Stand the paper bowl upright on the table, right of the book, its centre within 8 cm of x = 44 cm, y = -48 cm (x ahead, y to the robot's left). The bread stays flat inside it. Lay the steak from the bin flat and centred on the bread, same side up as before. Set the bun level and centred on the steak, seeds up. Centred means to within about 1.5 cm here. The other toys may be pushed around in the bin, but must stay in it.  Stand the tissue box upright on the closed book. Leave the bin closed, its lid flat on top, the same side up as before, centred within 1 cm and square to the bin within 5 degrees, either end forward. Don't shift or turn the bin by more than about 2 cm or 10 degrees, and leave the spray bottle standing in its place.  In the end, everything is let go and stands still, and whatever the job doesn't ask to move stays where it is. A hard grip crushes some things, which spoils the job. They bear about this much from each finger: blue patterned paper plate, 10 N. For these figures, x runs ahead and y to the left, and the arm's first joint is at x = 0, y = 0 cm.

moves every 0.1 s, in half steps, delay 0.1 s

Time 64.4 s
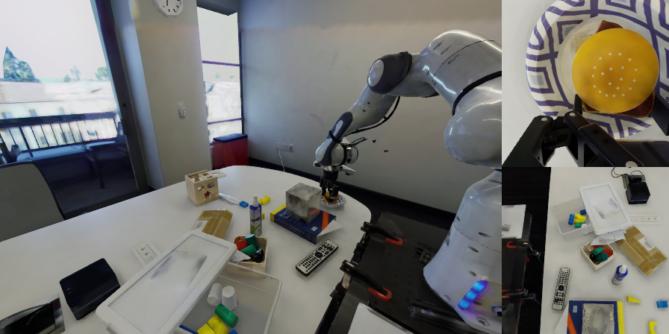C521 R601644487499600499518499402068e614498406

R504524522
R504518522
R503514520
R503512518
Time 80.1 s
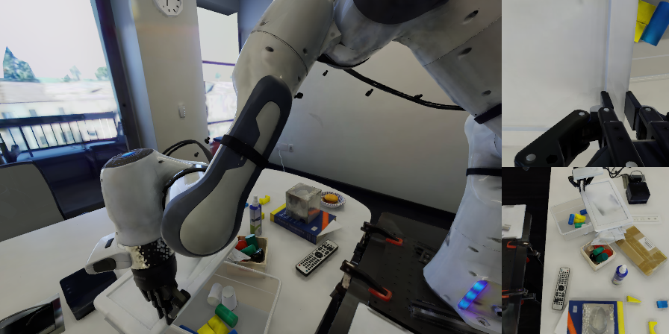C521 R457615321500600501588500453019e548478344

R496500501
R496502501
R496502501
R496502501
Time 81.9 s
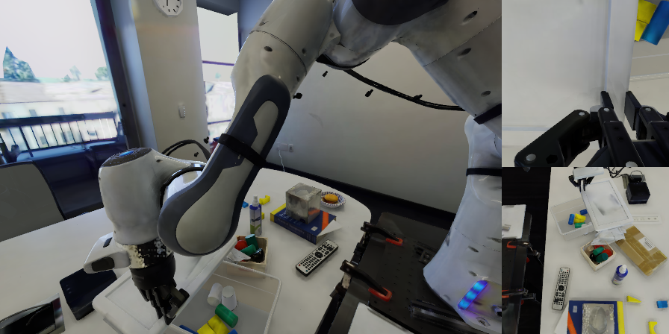C521 R456614321500600500589500454019e548478344

hold
R498500500500508500490
R494500503500514500490
R489500506500532500490
R483500509500546500490
R478502512502562500490
R473502511502570500490
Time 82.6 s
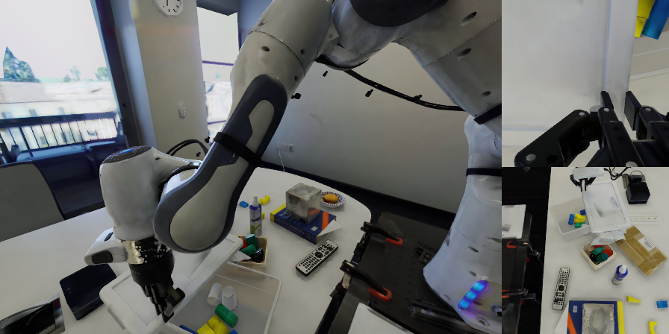C521 R455614322500600499581499442019e547479344

R471502511504574499490
R470502511504576499490
R470502511502578500490
R470502513502578500490
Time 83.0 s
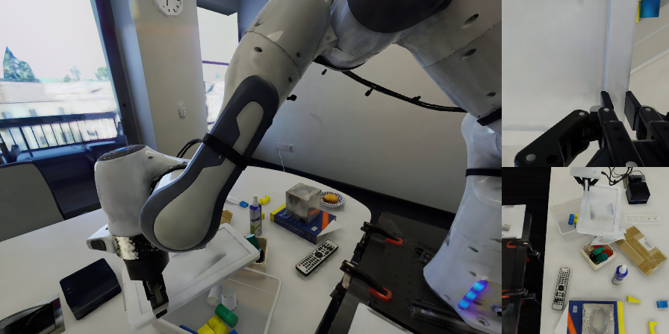C521 R451614324500600499556499417019e546480342

R470504513502580498490
R470504515504580497490
R470504515504580497490
R470504513504578499490
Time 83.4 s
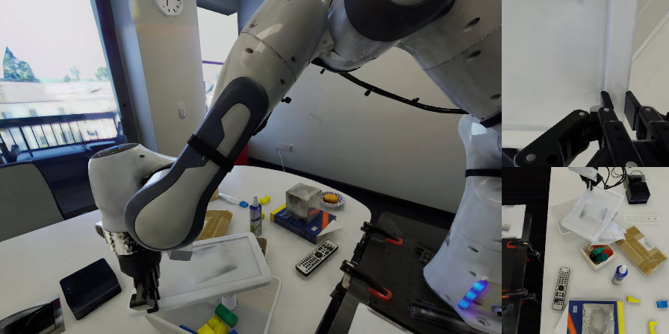C521 R447614327500600499520499402019e544482339

R474506513502574500490
R476508512502570500490
R483510509502560498490
R487512508504552497490
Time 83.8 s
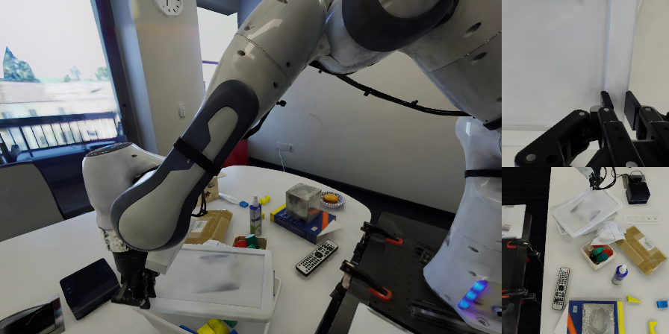C521 R443614328499600499486499401019e543484336

R489524506504536497490
R491536506504522497490
R493546505502514498490
R497550505502510498490
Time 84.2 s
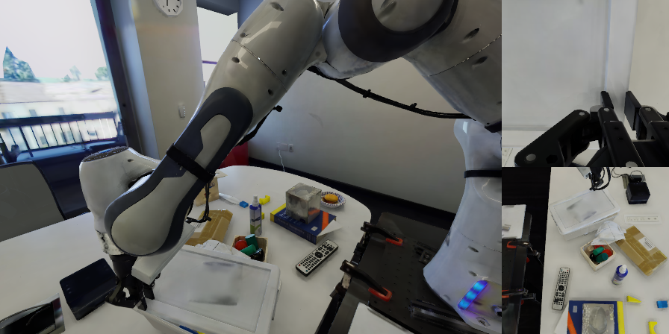C521 R441617329500600500471499404019e541486335

R497538505502508500490
R494522503502506500490
R492510501502506502490
R494506501502506502490
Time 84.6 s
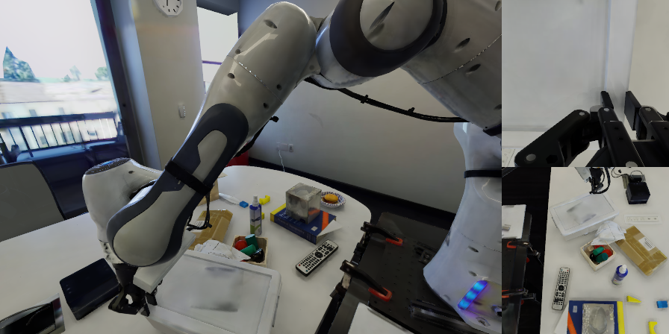C521 R441621330501600499470500405019e540490335

R496506503502506502490
R498506502502506502490
R498506502502506502490
R498504500
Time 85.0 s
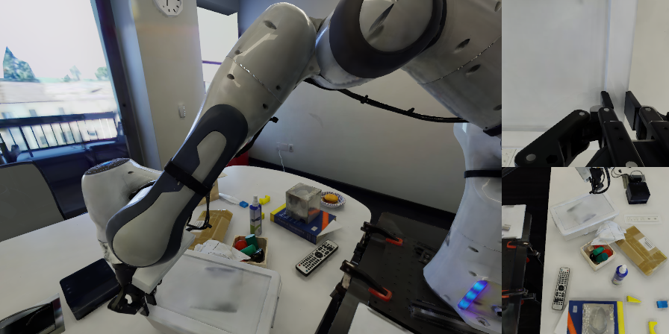C521 R441621330501600500469500405019e540490335

R498504500
hold
hold
hold
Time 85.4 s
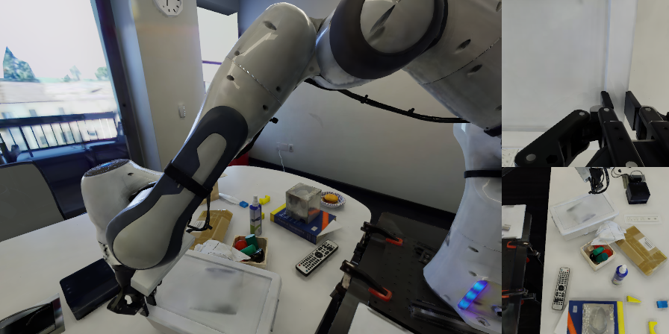C521 R441622330500600500467500406019e540490335

R500502500500500500524
R500502500500498500524
R500488500500498500524
R502474500500498500515
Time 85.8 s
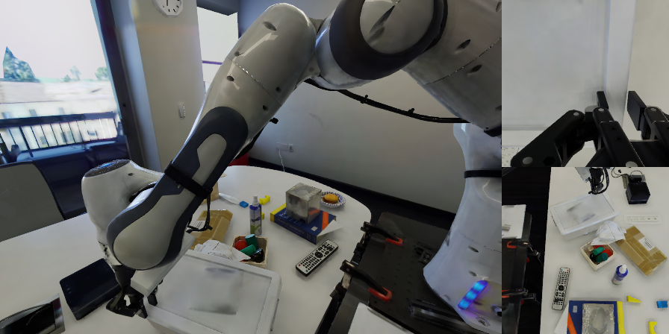C521 R441622330500600500467500406031e540490335

R502442500500498500506
R504412499
R508394499
R518388499
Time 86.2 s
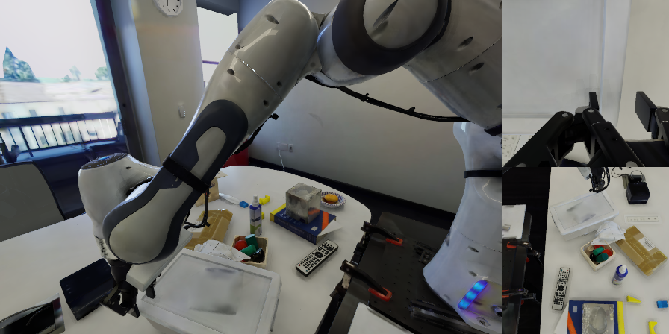C521 R438617330498600501467500406042e540489334

R526404498499498492500
R534424498499500492500
R536452498499500492500
R538472497497500492500
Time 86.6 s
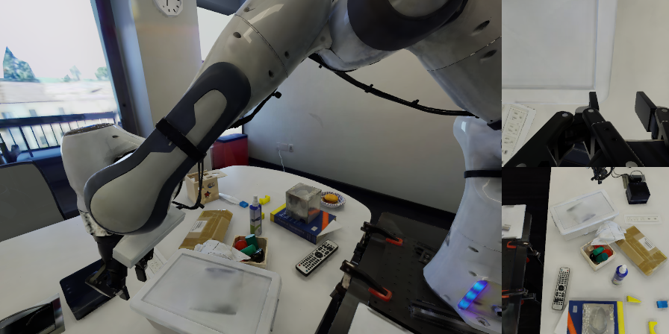C521 R436605330497600502467501406042e543483334

R536484498497500492500
R536486496497500492500
R532486496497500492500
R530484497497500492500
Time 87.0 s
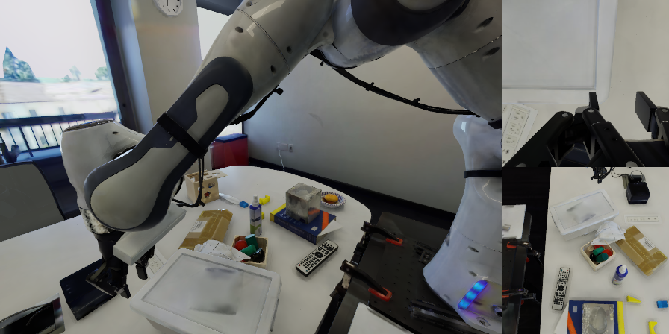C521 R437604330497600502467501406042e544481334

R526484498497500494500
R520486499
R512490500
R506496501
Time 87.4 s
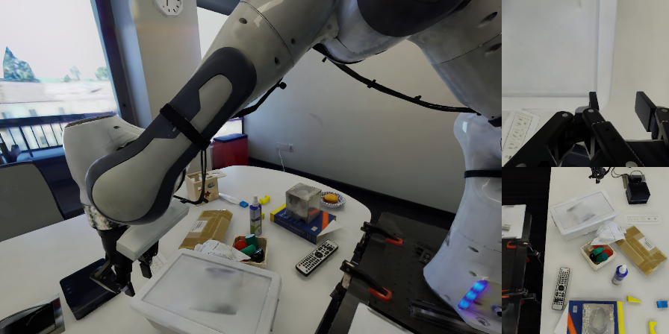C521 R440602330500600501466501406042e545479334

hold
R498504500
R496506501
R494504499
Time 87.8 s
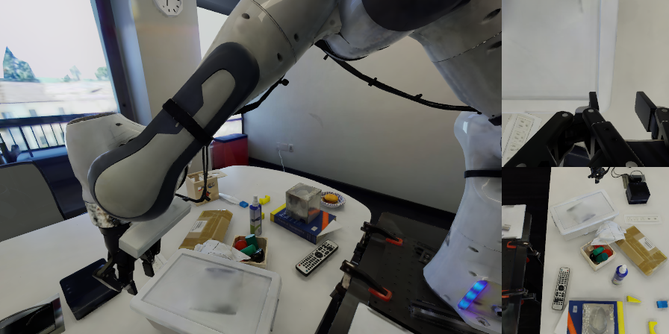C521 R441602330500600500466501406042e546478335

R494504499
R494504501
R494504501
R494504501
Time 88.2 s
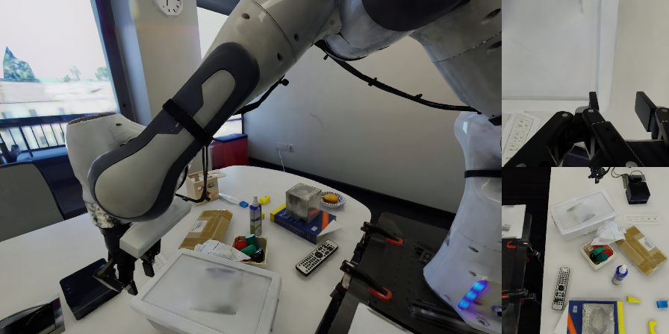C521 R442602330501600500467501406042e546478335

R494504501
R494504499
R494504499
R494504499
R494502499
R494502499
R492500499
R494500499
R494500501
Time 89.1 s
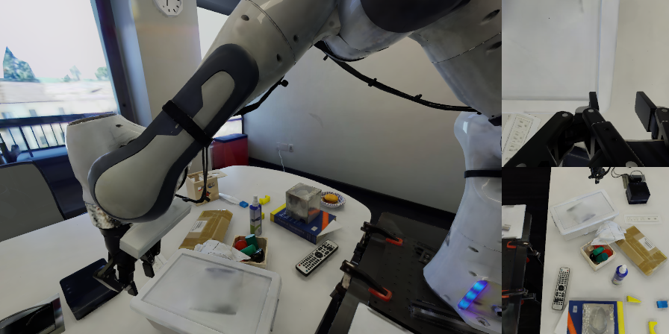C521 R441602330500600500467500406042e546479335

hold
hold
hold
hold
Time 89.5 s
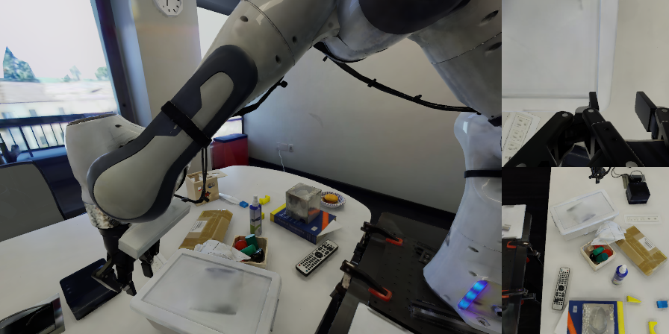C521 R441602330500600500467500406042e546479335

hold
hold
hold
hold
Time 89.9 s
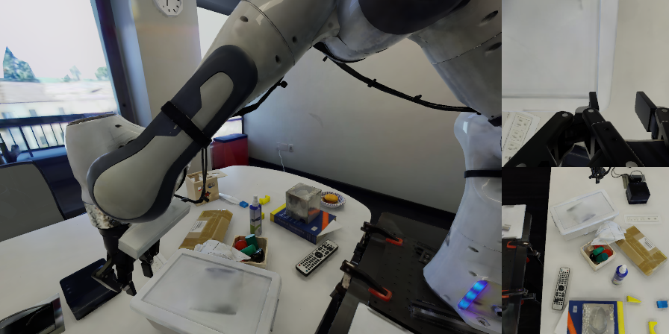C521 R441602330500600500467500406042e546479335

hold
hold
hold
hold
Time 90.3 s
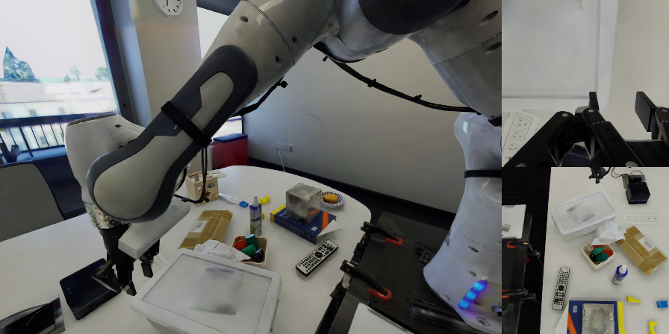C521 R441602330500600500467500406042e546479335

hold
hold
hold
hold
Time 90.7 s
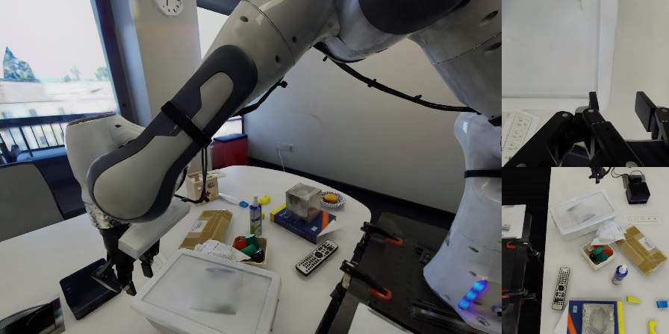C521 R441602330500600500467500406042e546479335

done
